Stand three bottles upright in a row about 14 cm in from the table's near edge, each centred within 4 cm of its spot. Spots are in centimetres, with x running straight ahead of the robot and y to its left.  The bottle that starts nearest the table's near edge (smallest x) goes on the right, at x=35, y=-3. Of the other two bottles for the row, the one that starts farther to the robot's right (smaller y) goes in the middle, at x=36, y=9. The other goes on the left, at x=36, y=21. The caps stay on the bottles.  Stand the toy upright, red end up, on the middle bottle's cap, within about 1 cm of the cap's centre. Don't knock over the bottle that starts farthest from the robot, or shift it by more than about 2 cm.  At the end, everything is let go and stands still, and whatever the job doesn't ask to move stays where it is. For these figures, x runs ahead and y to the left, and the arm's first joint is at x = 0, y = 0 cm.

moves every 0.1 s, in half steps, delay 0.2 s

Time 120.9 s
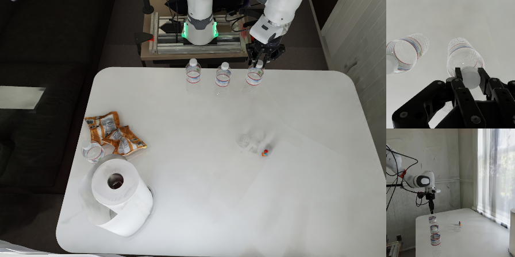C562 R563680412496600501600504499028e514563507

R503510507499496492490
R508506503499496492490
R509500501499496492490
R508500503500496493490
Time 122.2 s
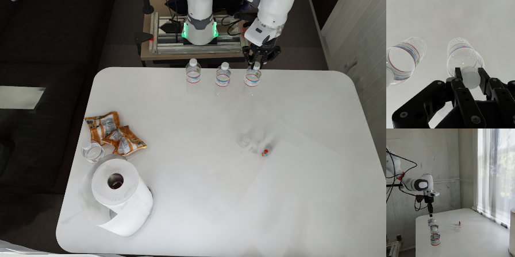C562 R563685414500600500600500500028e514563508

hold
hold
hold
R499498502499500502529
R499498502499500502529
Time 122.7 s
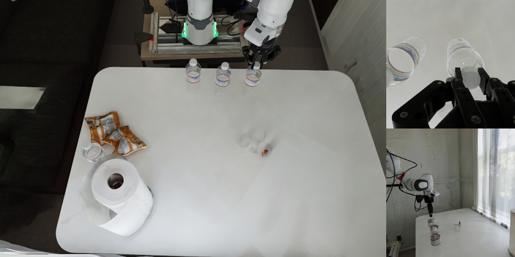C562 R563685415501600500600499500028e514563508

R499470502499500502529
R498444499499500502521
R500418486502500501512
R503400468
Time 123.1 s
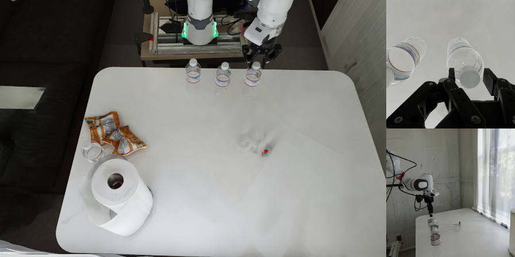C562 R563684415501600500600499500050e514563509

R510432426502500501487
R512474392504500501487
R514530358506500502490
R515570332509498504500
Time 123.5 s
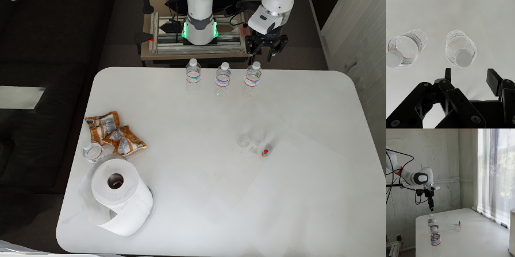C562 R564672410501600497600498500050e513564511

R519598313508498506500
R525612303507498505500
R527618301504498505500
R529618301
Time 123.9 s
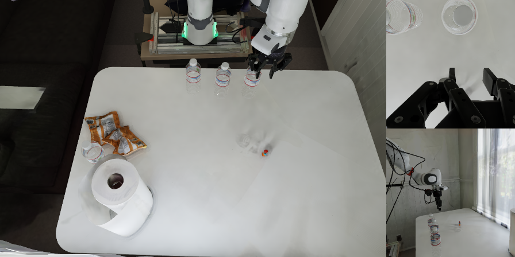C562 R565677392502600498600498500044e517565493

R528616307
R527616311
R523612331
R519608350501502506500
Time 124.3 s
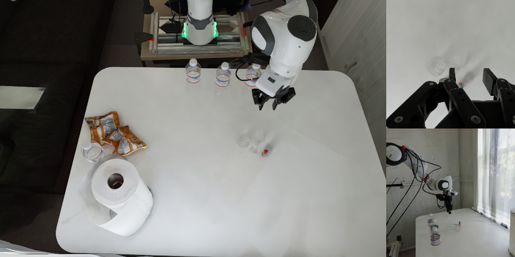C562 R568691368502600500600498501044e521573466

R515600381501502506500
R510592405501502508500
R508580430500500510500
R503572446500498510500
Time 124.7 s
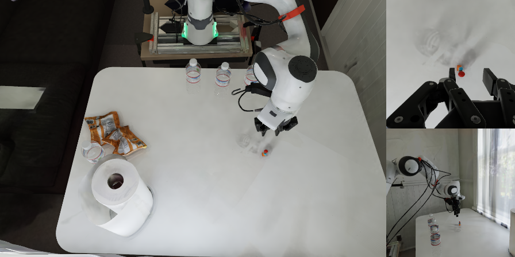C562 R571703349504600500600496500044e523586449

R502564462500498510500
R498558472500498510500
R494548477500498510500
R494538481499498512500
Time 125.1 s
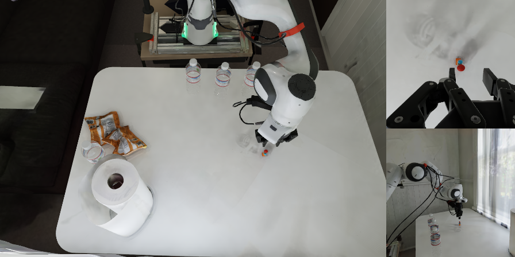C562 R573710344505600500600495500044e525593442

R493532483499498512500
R493528485499498512500
R492528487500498510500
R491528489500500510500
